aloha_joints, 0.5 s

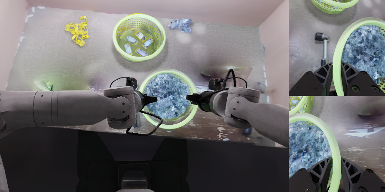R joints -1 -13 -35 -121 129 16 -36, 345 -227 120, 33 22 -92, -11 -96 -26, 14. L joints 24 -58 9 -113 -135 -6 65, 351 -23 119, 32 -24 -92, 4 -96 26, 17. Camera 150 1 869, 27 -5 -96, -1 -100 4
[0.410, -1.017, 0.150, -1.981, -2.363, -0.104, 1.127, 0.19, -0.013, -0.227, -0.611, -2.111, 2.254, 0.271, -0.635, 0.16]

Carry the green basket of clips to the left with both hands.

[0.423, -0.910, 0.130, -2.010, -2.350, -0.035, 1.095, 0.00, -0.032, -0.340, -0.592, -2.107, 2.314, 0.190, -0.688, 0.00]
